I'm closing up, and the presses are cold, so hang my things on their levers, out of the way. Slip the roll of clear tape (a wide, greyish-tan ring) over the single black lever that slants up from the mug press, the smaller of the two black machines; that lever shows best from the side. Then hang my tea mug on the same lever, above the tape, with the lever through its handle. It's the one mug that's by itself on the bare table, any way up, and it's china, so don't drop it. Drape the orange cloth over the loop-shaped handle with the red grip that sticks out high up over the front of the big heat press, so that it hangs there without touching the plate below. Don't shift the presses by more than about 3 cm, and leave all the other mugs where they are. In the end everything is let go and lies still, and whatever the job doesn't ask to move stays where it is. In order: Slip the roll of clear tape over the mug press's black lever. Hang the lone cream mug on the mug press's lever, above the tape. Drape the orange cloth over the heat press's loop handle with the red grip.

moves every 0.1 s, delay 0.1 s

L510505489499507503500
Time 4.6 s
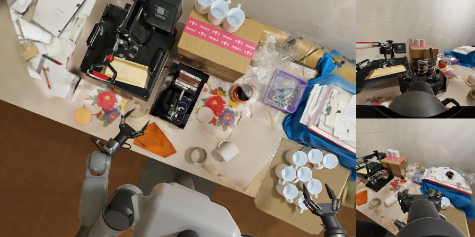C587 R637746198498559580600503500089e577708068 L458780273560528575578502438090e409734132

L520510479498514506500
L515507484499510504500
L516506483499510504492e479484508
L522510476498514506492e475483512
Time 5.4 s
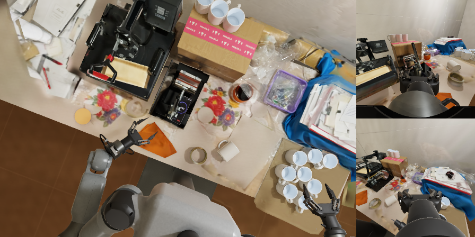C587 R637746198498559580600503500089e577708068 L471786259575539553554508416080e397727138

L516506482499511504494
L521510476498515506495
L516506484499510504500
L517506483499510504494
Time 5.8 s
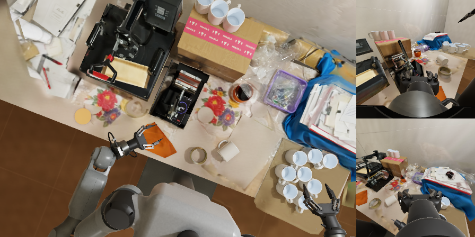C587 R637746198498559580600503500089e577708068 L478790251580546538538509408074e391725144

L522509478498514506495
L517504484499511504500
L517505484499511503495
L521510478499514505495
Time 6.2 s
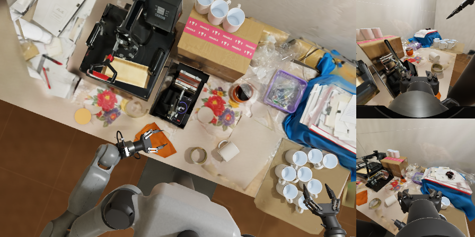C587 R637746198498559580600503500089e577708068 L484793243582552524523509403069e387725150

L517505484500511504500
L517505483499511504494
L521509478498514506495
L517505484499510503500
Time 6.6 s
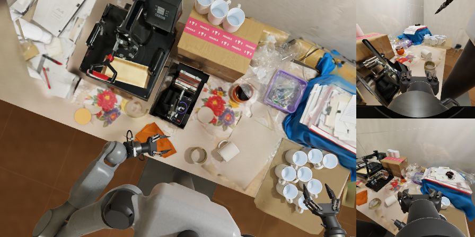C587 R637746198498559580600503500089e577708068 L491797235581558509505508400062e383726160

L518504483499511503494
L521509477499515506495
L517505485500511504500
L517505483499511503494
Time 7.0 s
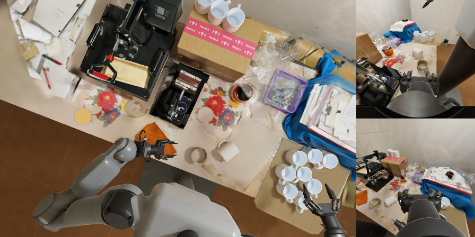C587 R637746198498559580600503500089e577708068 L498800228577564494488506401056e380730173

L520509477498514505495
L516506485499511504500
L516508486500510504495
L518513482499512505495
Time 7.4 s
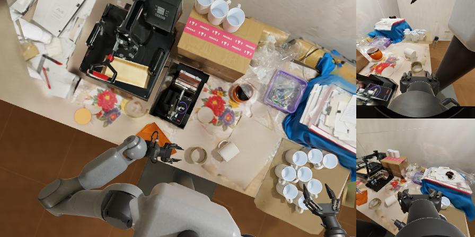C587 R637746198498559580600503500089e577708068 L505803220571568481472503404051e381736186

L517510483499511504500
L513513491500506502500
L509516495
L506517496
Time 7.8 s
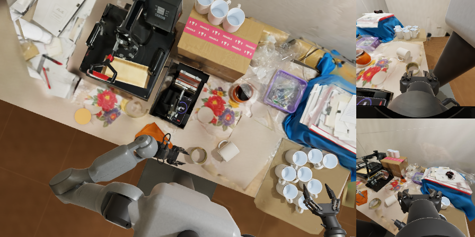C587 R637746198498559580600503500089e577708068 L510808215565571473460501408048e386744194

L505514497499501500500
L504511498
L503509500
L503507499500501501500
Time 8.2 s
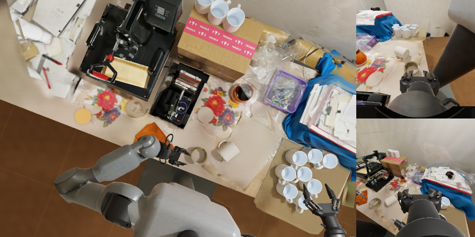C587 R637746198498559580600503500089e577708068 L512813213564571471459500409048e388747194

L503507499
L503507499
L503508499
L502505500
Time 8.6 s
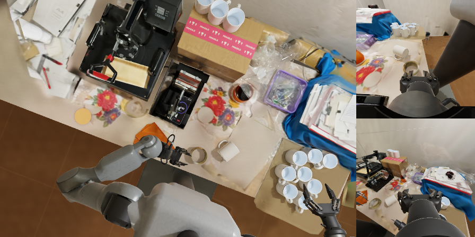C587 R637746198498559580600503500089e577708068 L513816213563571470458500409048e390749194

L501502501
hold
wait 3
L509511498500500500493
L516519497500500500493
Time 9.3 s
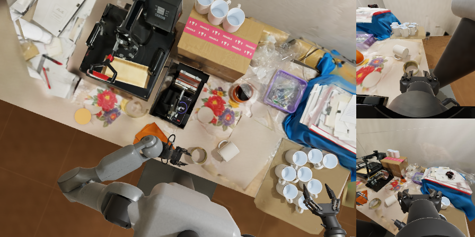C587 R637746198498559580600503500089e577708068 L514817213563572471458500409047e391750194

L513516496500500500495
L510513497
L510512496
L510511495
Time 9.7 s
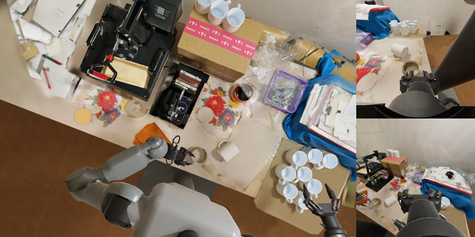C587 R637746198498559580600503500089e577708068 L519823211563572471458500409041e396755193

L505507497
L504505498
L504505499
L505505498
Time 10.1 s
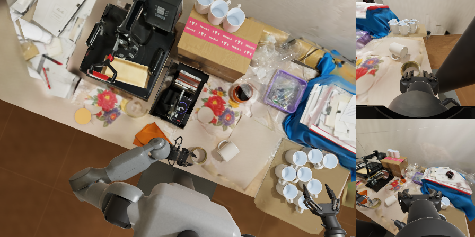C587 R637746198498559580600503500089e577708068 L522826210563572471458500409041e398757192

L505506498
L505506498
L504505498
L503504499
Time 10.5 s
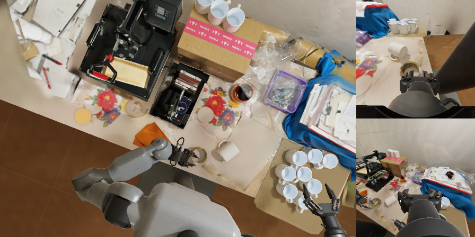C587 R637746198498559580600503500089e577708068 L524828209563572471458500409041e400759192

L502502500500500500460
L501500500500500500460
L500500500500500500472
L499501500500500500487
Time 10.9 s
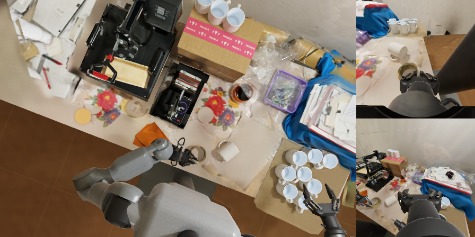C587 R637746198498559580600503500089e577708068 L525829209563572471458500409015e401759192

L499500500500500500487
L499500500500500500487
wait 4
L502481511
L504463523
L509449533
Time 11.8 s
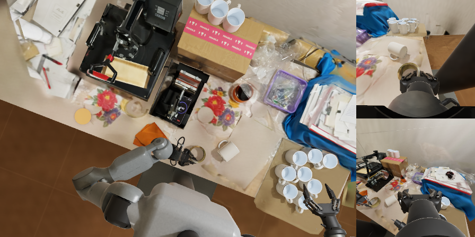C587 R637746198498559580600503500089e577708068 L524825211562572470458498409015e401759194

L508449532
L507450531
L505450532
L502451532
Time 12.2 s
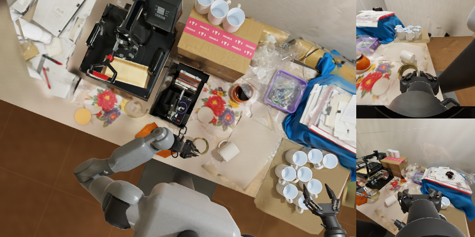C587 R637746198498559580600503500089e577708068 L526806222563572470458498409015e403760204

L500451533
L497452534
L494453534e496481542
L493454534e492474544
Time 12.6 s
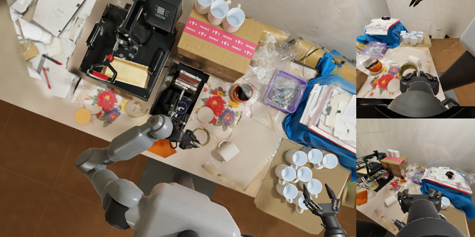C587 R637746198498559580600503500089e577708068 L525787235563571470458499409015e405758216

L491456535
L491456534
L491455535e495471536
L491455535e487456539
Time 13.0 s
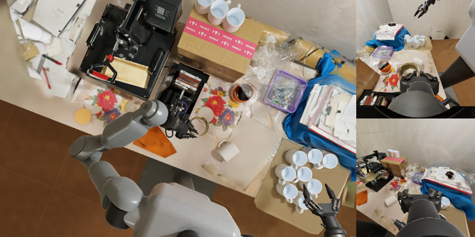C587 R637746198498559580600503500089e577708068 L521769247563571470457499410015e403749231

L489457536
L484463537
L480466538e489464518
L476479535e484465508
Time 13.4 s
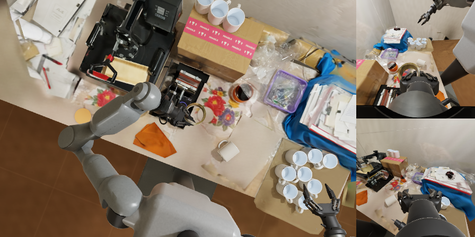C587 R637746198498559580600503500089e577708068 L515753260563571470457500410015e399734243

L474491532
L477497523
L486496515e490481499
L488498513e488478499
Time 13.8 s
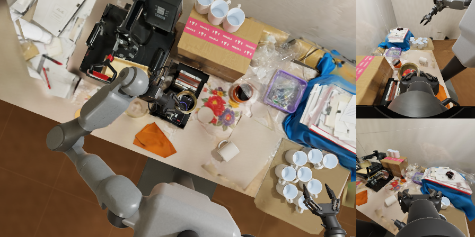C587 R637746198498559580600503500089e577708068 L506749271563572470458500409015e393725244

L486501512
L487501512
L490500508
L492500507e493483499
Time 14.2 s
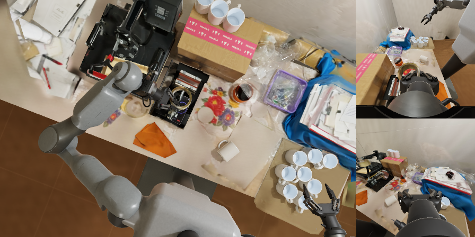C587 R637746198498559580600503500089e577708068 L501749276563572471458500409015e390719243

L494500506e492480500
L493501506
L495500505
L495499505
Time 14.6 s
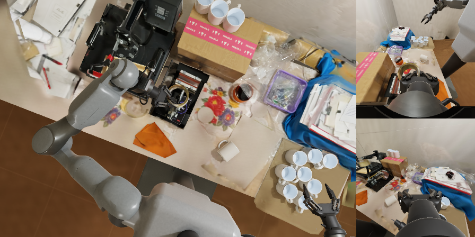C587 R637746198498559580600503500089e577708068 L498750278563572471458500409015e387713242

L495499505e496488500
L497499503e497488500
L498499502
hold
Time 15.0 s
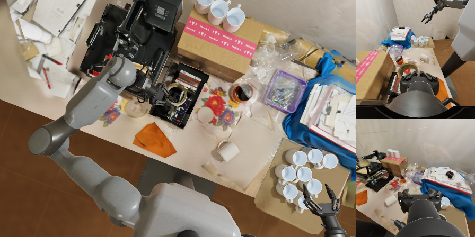C587 R637746198498559580600503500089e577708068 L496750279563572471458500409015e386711242

hold
L501498500
L501498500
hold
hold
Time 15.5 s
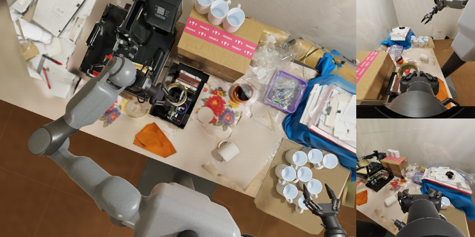C587 R637746198498559580600503500089e577708068 L496750279563572471458500409015e386711242

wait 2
L500513500
L500525500
L498536495
L496537493
L496525493
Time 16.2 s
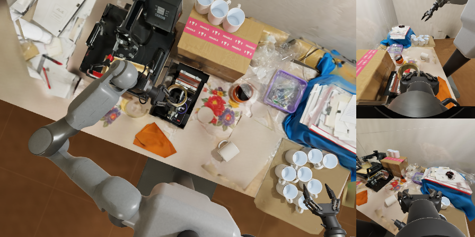C587 R637746198498559580600503500089e577708068 L497759279564571471458501409015e386711240

L495523488
L494528485
L493529483
L494528483
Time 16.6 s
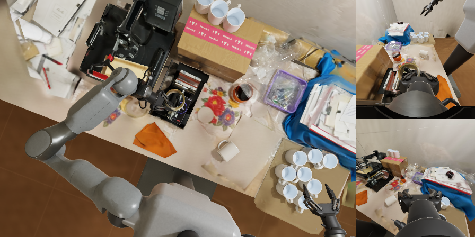C587 R637746198498559580600503500089e577708068 L494770275564572472458501409015e383710237

L494528484
L493528483
L495516489
L496513491
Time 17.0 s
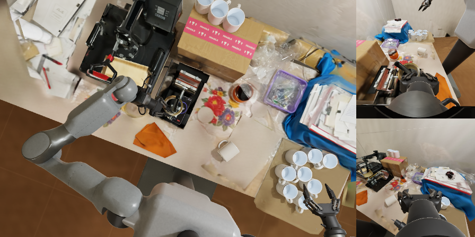C587 R637746198498559580600503500089e577708068 L492779270564571471458501409015e381709234

L497514493
L496516491
L497512493
L498508495
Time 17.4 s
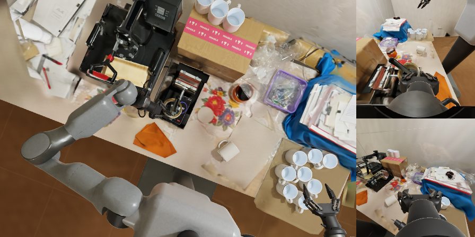C587 R637746198498559580600503500089e577708068 L491784268564571471458501409015e380708233

L498506496
L498507496
L498508495
L498508495
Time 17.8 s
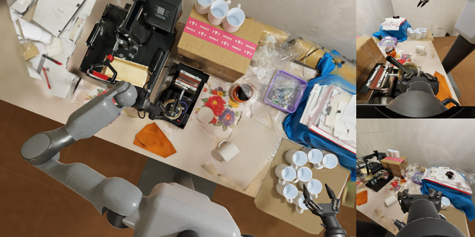C587 R637746198498559580600503500089e577708068 L491787267564571471458501409015e380708232

L498508495
L498506496
L498504497
L499502498
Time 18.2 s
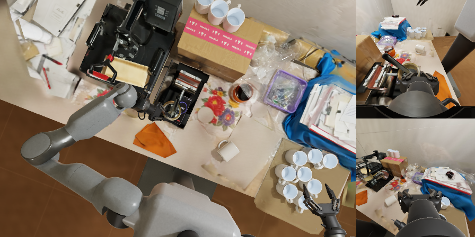C587 R637746198498559580600503500089e577708068 L490789266564571471458500409015e380708232

L499501499
hold
L499501499
L499501499
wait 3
L500500499500500500520
L500500500500500500520
L501500500500500500516
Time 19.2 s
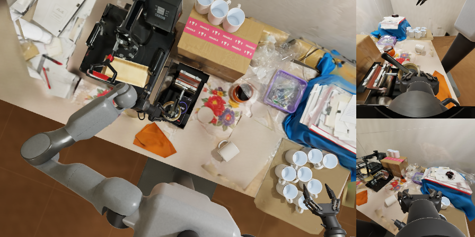C587 R637746198498559580600503500089e577708068 L490789265563572471458500409023e380708232

L501500500500500500505
hold
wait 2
L491490505
L481479509
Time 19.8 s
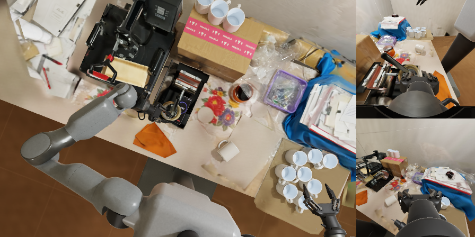C587 R637746198498559580600503500089e577708068 L490789265563571470458500409033e379706231

L478473505500494498500
L480474494500488496500
L486483478499486496508
L493490469498484495508
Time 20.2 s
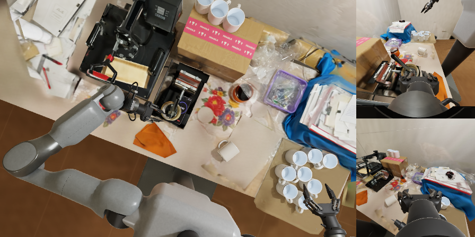C587 R637746198498559580600503500089e577708068 L482778266570568479469502405034e375691225

L497496475497491497506
L496497477497493498506
L498494481499490496505
L496495477498490497500
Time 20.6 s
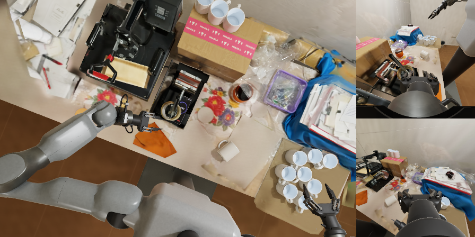C587 R637746198498559580600503500089e577708068 L481775258576564490485502401043e374674217

L499497484498494498500e505478494
L499498488499495499506e505482497
L499497490499494498506
L499497488499495498500
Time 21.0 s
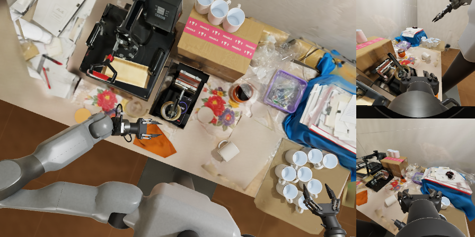C587 R637746198498559580600503500089e577708068 L480774253579561497495502400048e376664213

L499498490499496499500
L499498491499496499500
L499498492499496498500
L499498491499496498500
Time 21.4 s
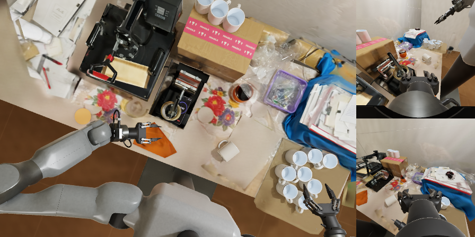C587 R637746198498559580600503500089e577708068 L480773249580559502502501400050e377659211

L499498493499496499500
L499499496
hold
hold
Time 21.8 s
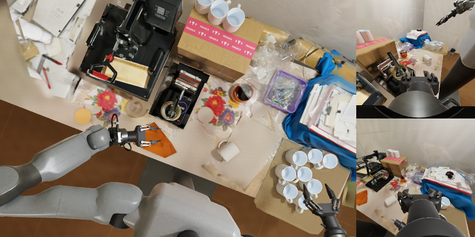C587 R637746198498559580600503500089e577708069 L480772247581558504505500400050e378657210

hold
R499502502499499499500e503499501
R496506507498495498500e511497503
R490512515495490495500e523494506
R484519522493485493500e535491511
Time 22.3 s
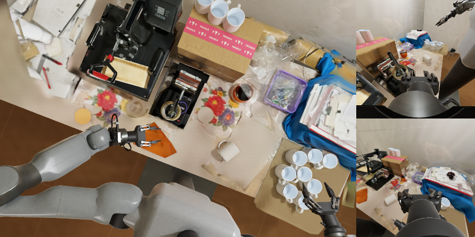C587 R636747200496561579600500504089e581707070 L480772247581558505506500400050e378657210

R476524529491480491500e545488517
R469530532490476490500e553486524
R463535534489471488500e559484532
R457539533489468487500e562483540
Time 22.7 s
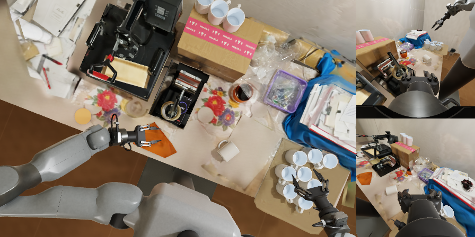C587 R628758210486572568594488533089e598703077 L480772247581558505506500400050e378657210

R452542531489464486500e563484549
R447544526489462485500e561485558
R444545521490460485500e557486566
R441546515490458486500e551489573
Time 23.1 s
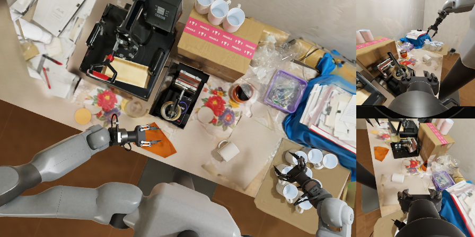C587 R612775221476586546563478575089e621697096 L480772247581558505506500400050e378657210

R441545510491458487500e544492578
R443542506493458487500e535495581
R444540501494459488500e527499580
R447536497495461490500e518500578
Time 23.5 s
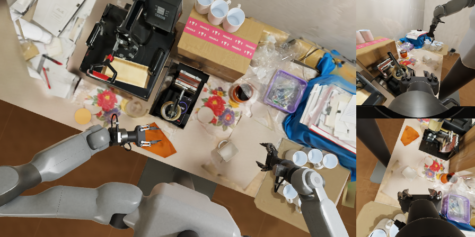C587 R591792225475595521507480598089e637694125 L480772247581558505506500400050e378657210

R453531496496463491500e511501574
R459526495497467492500e505503567
R463523493498471494500e500504557
R470518493499477495500e498504546
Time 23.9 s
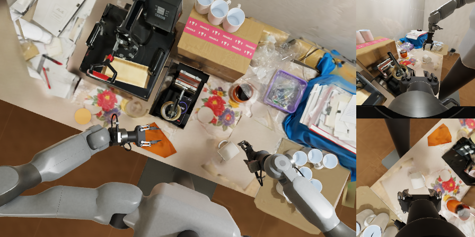C587 R575804224482598506459487590089e642694151 L480772247581558505506500400050e378657210

R478513494499483496500e497504534
R485508495499489498500e497503521
R493504497499495500500e499501509
R498501498
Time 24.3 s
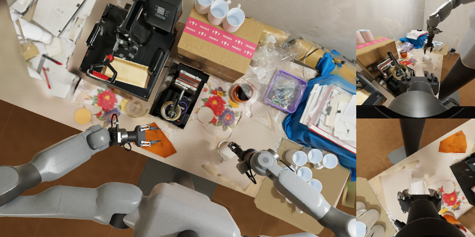C587 R568808223485599502440489580089e641696163 L480772247581558505506500400050e378657210

hold
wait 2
R495514496
R491528493500498500500
R493523491
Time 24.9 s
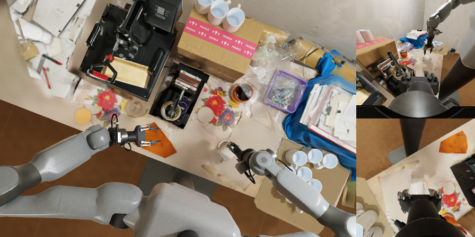C587 R566811223485599503440489579089e641697165 L480772247581558505506500400050e378657210

R495521494
R496525500
R495531498
R495531497
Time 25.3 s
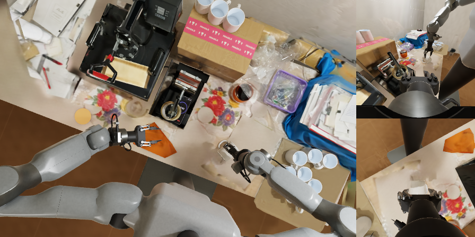C587 R564821221485599502439489578089e639701169 L480772247581558505506500400050e378657210

R497519497499500500460
R499507497499500500460
R500501500500500500460
R500501500500500500460
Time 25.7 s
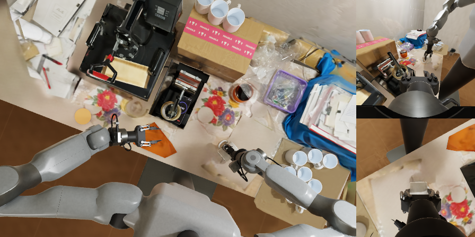C587 R563827221485599501439490578076e638704173 L480772247581558505506500400050e378657210

R500501500500500500460
R500501500500500500460
R500481500
R500461500
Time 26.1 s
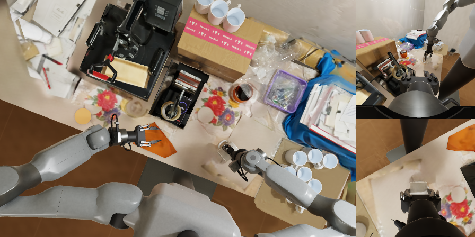C587 R563826220485599501439490578076e639703172 L480772247581558505506500400050e378657210

R498447505
R499446507
R500446506
R500446506
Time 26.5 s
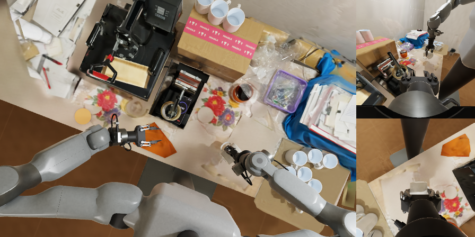C587 R563808219485599499439491578076e640696166 L480772247581558505506500400050e378657210

R500446507
R500447506
R500447506
R500447506
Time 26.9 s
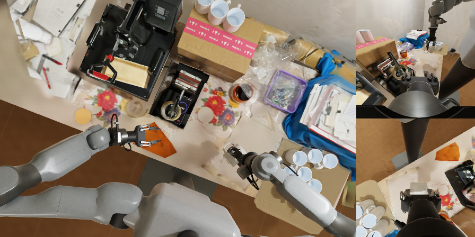C587 R563788219485599499439491579076e641690161 L480772247581558505506500400050e378657210

R500467506
R500487506e500491498
R500497501e500494500
hold
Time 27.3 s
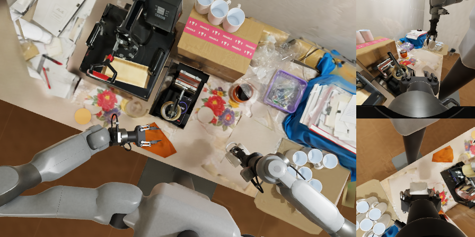C587 R563778221485599501439490579076e641686158 L480772247581558505506500400050e378657210

hold
hold
hold
hold
